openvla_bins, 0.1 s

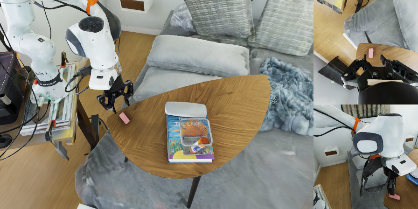R -141 10 828, 11 68 73, 80 -49 33, 51. Camera 748, 0 -57 -82

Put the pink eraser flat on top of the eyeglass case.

129 131 131 128 128 128 117
